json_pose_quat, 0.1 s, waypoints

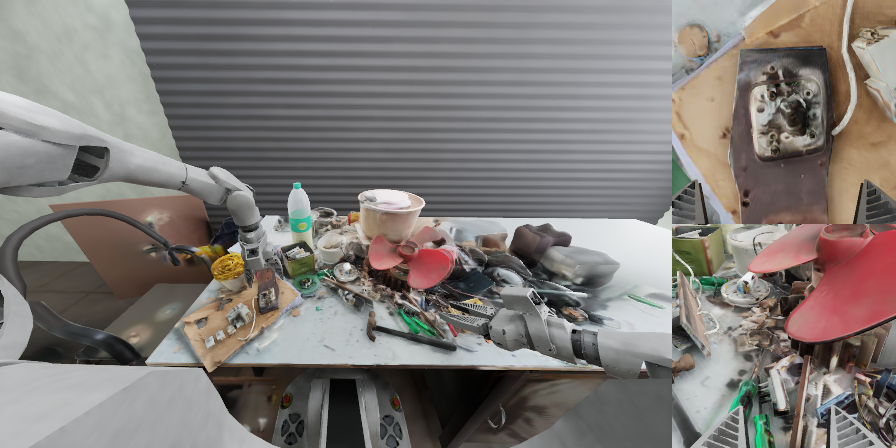R 151 -312 115, 69 49 -53, 58 -82 1, 54. L 293 291 84, 10 -2 -100, -34 94 -5, 104. Base. Camera -235 25 598, 89 1 -46, 2 -100 1
{"right": {"position": [0.151, -0.312, 0.115], "rotation": [0.145, -0.832, -0.267, -0.464], "gripper": 0.054}, "left": {"position": [0.293, 0.291, 0.084], "rotation": [0.047, -0.174, 0.984, -0.016], "gripper": 0.104}, "base": [0.000, 0.000, 0.000]}

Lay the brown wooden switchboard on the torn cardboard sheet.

{"right": {"position": [0.150, -0.312, 0.114], "rotation": [0.148, -0.834, -0.263, -0.462], "gripper": 0.055}, "left": {"position": [0.296, 0.291, 0.128], "rotation": [0.051, -0.174, 0.983, -0.018], "gripper": 0.106}, "base": [0.000, 0.000, -0.001]}
